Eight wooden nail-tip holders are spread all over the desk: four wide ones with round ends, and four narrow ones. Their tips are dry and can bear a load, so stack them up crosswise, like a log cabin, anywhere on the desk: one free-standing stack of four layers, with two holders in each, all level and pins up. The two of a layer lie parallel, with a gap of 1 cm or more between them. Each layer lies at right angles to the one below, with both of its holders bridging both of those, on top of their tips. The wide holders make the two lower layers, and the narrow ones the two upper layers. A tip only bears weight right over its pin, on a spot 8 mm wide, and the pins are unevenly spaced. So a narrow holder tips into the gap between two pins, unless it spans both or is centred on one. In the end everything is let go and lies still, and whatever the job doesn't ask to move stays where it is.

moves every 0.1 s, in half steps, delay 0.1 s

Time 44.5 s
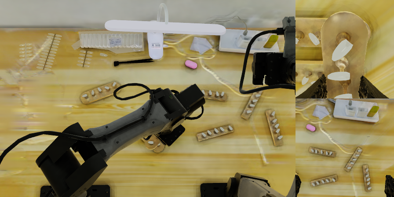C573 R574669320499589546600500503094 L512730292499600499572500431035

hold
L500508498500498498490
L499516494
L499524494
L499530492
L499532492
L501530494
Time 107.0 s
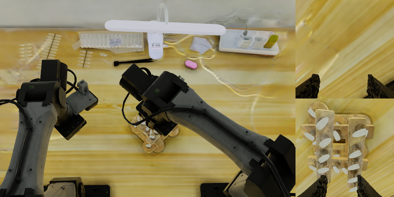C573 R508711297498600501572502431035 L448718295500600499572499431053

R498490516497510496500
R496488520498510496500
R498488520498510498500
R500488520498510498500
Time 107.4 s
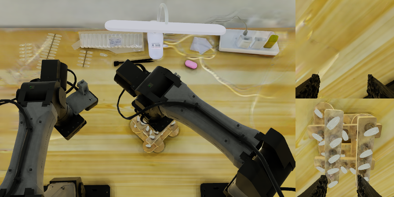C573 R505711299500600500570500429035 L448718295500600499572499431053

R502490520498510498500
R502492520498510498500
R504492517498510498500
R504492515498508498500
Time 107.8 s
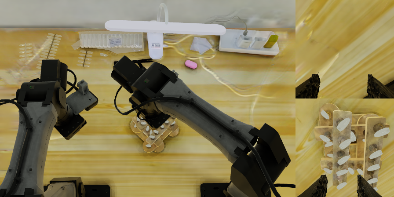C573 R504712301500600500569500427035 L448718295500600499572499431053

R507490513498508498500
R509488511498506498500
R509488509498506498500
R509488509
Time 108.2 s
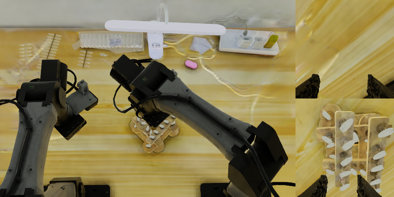C573 R503712301500600500567500426035 L448718295500600499572499431053

R509488509
R509490505
R508494501
R506498499
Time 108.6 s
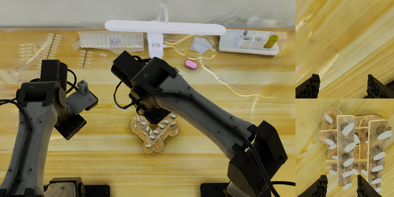C573 R504711303500600499566500425035 L448718295500600499572499431053

hold
hold
hold
hold
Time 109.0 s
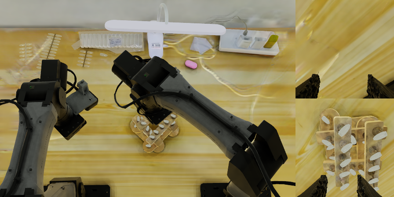C573 R505711302501600499566498425035 L448718295500600499572499431053

hold
R500516502
R502534504
R502548504
R502562504
R497558506
R493550507
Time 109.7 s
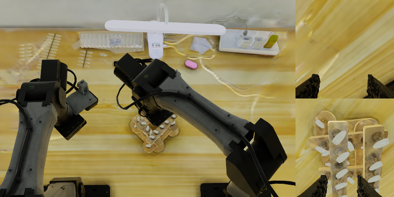C573 R506716302503600497565496424035 L448718295500600499572499431053

R491540507503500504500
R491534507
R493526505
R496522503
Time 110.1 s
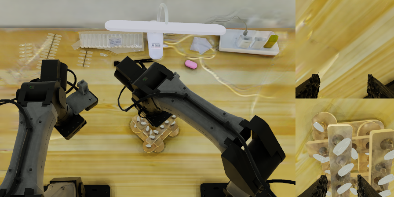C573 R505720303502600498565497424035 L448718295500600499572499431053

R498518502
R500518500
R500518498
R500518498
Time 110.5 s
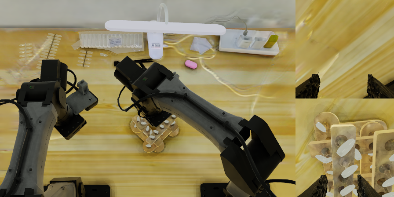C573 R505720303502600498565498424035 L448718295500600499572499431053

R498512500
R496506502
R496502502502498502478
R498500500500498500478
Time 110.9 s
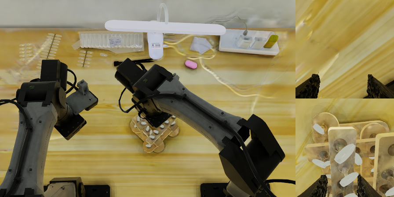C573 R505722303501600499565498424030 L448718295500600499572499431053

R500500498500498500488
R500500498500498500491
R500500498500498500491
R500498498500498500491
R500492498
R500486498
R498476498
R494468499500494500490
R488464499500490500490
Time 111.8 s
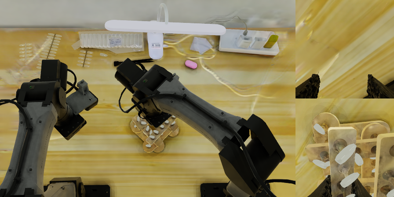C573 R505722303501600499565498424022 L448718295500600499572499431053

R482462500500484500490
R484472496498482498490
R487482492498482498490
R491486489497484496490
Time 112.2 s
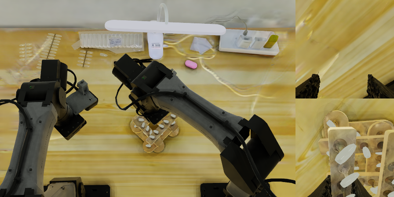C573 R503719305499600500567501426022 L448718295500600499572499431053

R491486489498486498490
R493486493498488498490
R495486493498490498490
R495486493498492498490
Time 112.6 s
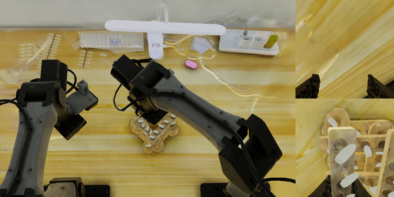C573 R503719304500600500570500429022 L448718295500600499572499431053

R495484493498492498490
R495488493
R499492494
R502498496
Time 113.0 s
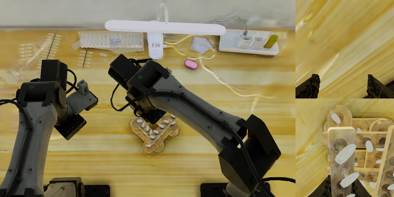C573 R502717304500600499572499431022 L448718295500600499572499431053

hold
hold
hold
hold
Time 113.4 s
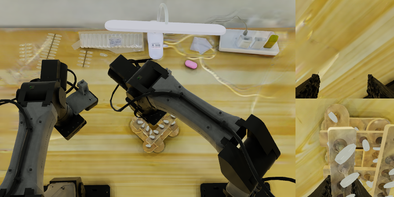C573 R502717303501600498573498432022 L448718295500600499572499431053

R498504502498502496490
R498506502495502491490
R500512500490502485490
R502514496486502480490
R507514493486502478490
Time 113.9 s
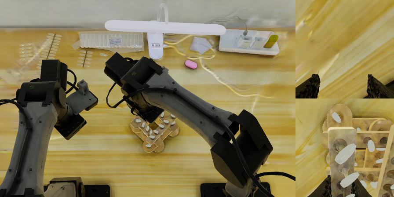C573 R501718304505600496573493432022 L448718295500600499572499431053

R511514489486502480490
R513512490490502485490
R513512490493502489490
R511510491497502494490
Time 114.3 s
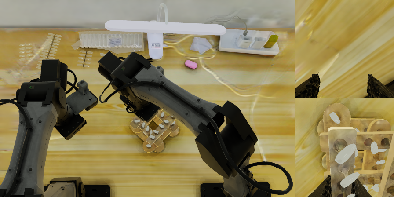C573 R500721304513599490573484433022 L448718295500600499572499431053

R509508493
R509508493
R509508493
R509508493
R509508493
R509508493
R509508493
R507506495
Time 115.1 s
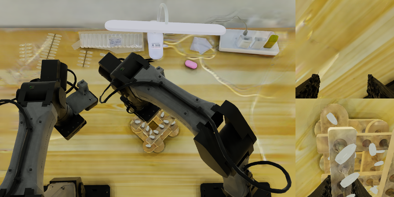C573 R501722304514598489572482433022 L448718295500600499572499431053

R502502498
R500500500500504500520
R500500500500502500520
R500500500500502500515
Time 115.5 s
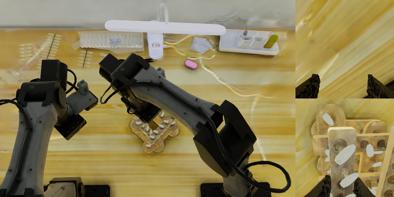C573 R502722303515598489572482433034 L448718295500600499572499431053

hold
hold
hold
R500478500
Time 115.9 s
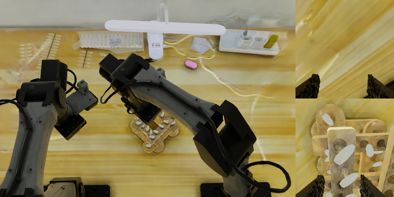C573 R502722303515598489571481432042 L448718295500600499572499431053

R500458500
R506426499
R508400501
R537410494
R570428488502500502500
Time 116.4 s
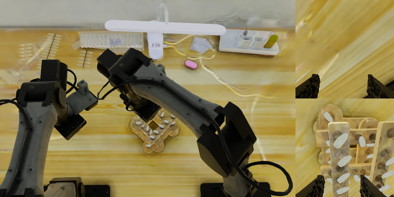C573 R501715303515598489571481432042 L448718295500600499572499431053

R585442484
R598456488505498507500
R596468491507496509500
R591478493509494511500
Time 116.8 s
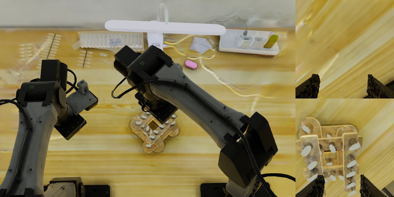C573 R514709300515598487569480431042 L448718295500600499572499431053

R582482502512492516500
R578486507516490518500
R559488511516490516500
R551490514518490516500
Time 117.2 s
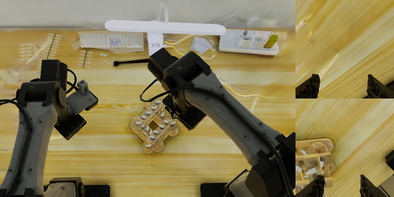C573 R529708296513598487569482430042 L448718295500600499572499431053

R540490517518490516500
R541492515516492516500
R524488517516492514500
R518490516516490514500
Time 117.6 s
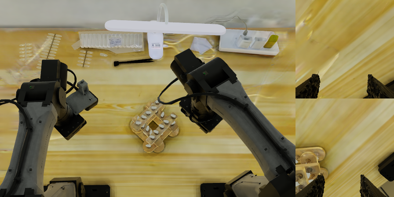C573 R538708295509599490569486429042 L448718295500600499572499431053

R514490516516490514500
R516490516516494514500
R514488518516494514500
R506490517514494514500
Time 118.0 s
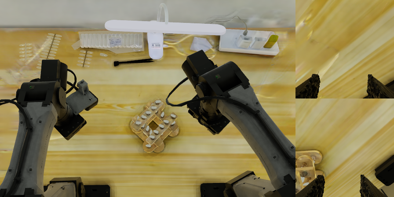C573 R542708295507599492571489430042 L448718295500600499572499431053

R504490517514494514500
R504490517514494514500
R506490515514494514500
R504488515512494514500
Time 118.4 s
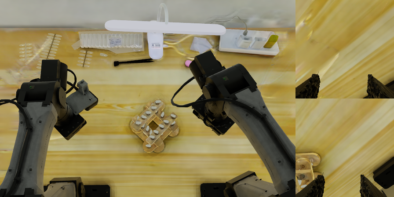C573 R544708295506600493571491430042 L448718295500600499572499431053

R498488516513494512500
R492488517513494512500
R490490515513496512500
R490490515513496512500
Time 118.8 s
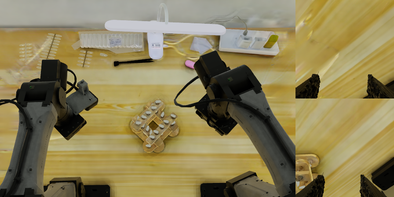C573 R546708295506600494571492430042 L448718295500600499572499431053

R490490515513496512500
R490490515511496511500
R491494511505498509500
R493498507
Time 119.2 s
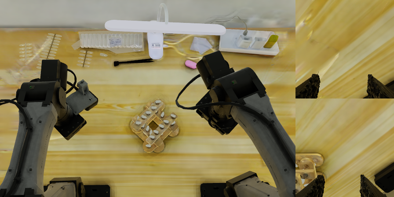C573 R545707296502600498573497431042 L448718295500600499572499431053

R496498503
hold
hold
hold
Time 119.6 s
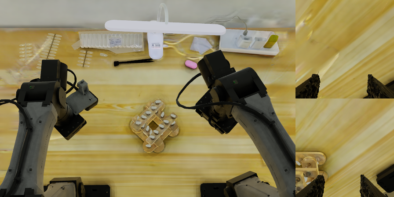C573 R544707297500600499573499432042 L448718295500600499572499431053

hold
hold
hold
hold
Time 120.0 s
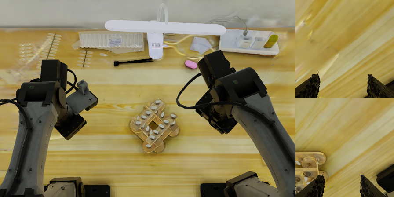C573 R544707297500600499573499432042 L448718295500600499572499431053

hold
hold
hold
hold
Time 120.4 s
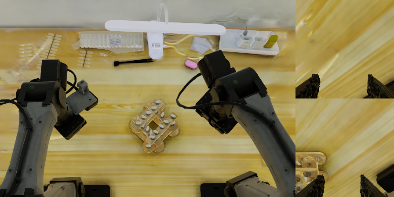C573 R544707297500600499573499432042 L448718295500600499572499431053

hold
hold
hold
hold
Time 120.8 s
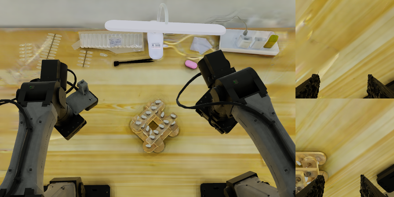C573 R544707297500600499573499432042 L448718295500600499572499431053

done
